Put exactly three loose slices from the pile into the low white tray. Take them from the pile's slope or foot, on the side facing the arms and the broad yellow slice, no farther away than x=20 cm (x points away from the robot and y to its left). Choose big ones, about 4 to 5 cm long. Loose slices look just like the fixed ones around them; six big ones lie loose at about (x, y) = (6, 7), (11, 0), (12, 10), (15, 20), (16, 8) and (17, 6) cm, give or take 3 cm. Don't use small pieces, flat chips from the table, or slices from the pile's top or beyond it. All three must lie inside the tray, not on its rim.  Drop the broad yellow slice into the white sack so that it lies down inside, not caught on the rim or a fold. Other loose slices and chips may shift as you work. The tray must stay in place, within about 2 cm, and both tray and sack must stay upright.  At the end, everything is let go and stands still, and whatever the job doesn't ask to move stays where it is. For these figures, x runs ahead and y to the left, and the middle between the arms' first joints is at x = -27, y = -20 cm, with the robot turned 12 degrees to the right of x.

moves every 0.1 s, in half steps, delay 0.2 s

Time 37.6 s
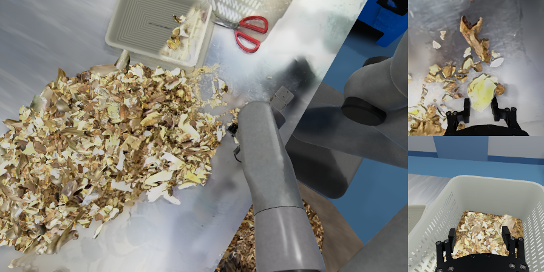C585 R553616426408529526527499596071e654640354 L528692265500600500576500435033e533584198

L502502499500500500467
L502496499
L502490499
L502480495
L500474491
L500472491
L500470491
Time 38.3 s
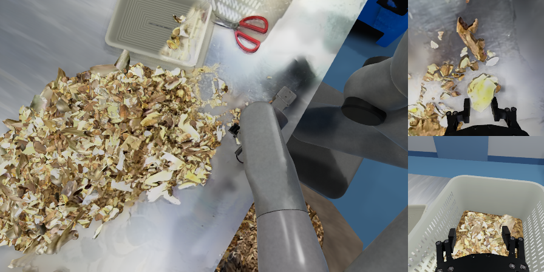C585 R553616426408529526527499596071e654640354 L529689264500600500576500435033e534583197

L498470492
L497472490
L497480495
L497492499
hold
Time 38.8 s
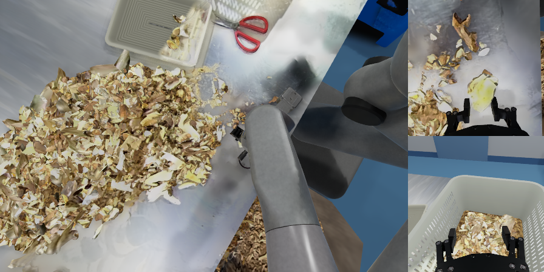C585 R553616426408529526527499596071e654640354 L529683262500600500576500435033e537579193

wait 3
L497502481497496499490e506494494
L493508429490486494490e524480478
L493516362481474490490e550462459
L503516309474460489490e573450446
L530510279471452484490e591442446
